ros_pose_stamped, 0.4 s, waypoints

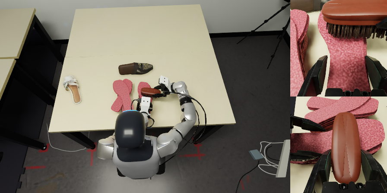R 349 -113 133, 15 85 -51, 98 -19 -3, 43. L 301 -55 91, 87 -10 -48, -15 -98 -8, 59. Camera -139 -43 1031, 46 -1 -89, -5 -100 -1
right_pose: {position: {x: 0.3488, y: -0.1129, z: 0.1333}, orientation: {x: -0.675, y: -0.546, z: -0.374, w: 0.328}}
right_gripper: {position: 0.0427}
left_pose: {position: {x: 0.3015, y: -0.0548, z: 0.0914}, orientation: {x: 0.857, y: -0.087, z: 0.509, w: 0.005}}
left_gripper: {position: 0.0588}

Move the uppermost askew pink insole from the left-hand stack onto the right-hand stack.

right_pose: {position: {x: 0.3428, y: -0.0990, z: 0.1315}, orientation: {x: -0.668, y: -0.552, z: -0.376, w: 0.328}}
right_gripper: {position: 0.0000}
left_pose: {position: {x: 0.2977, y: -0.0609, z: 0.0889}, orientation: {x: 0.855, y: -0.089, z: 0.510, w: 0.010}}
left_gripper: {position: 0.0447}
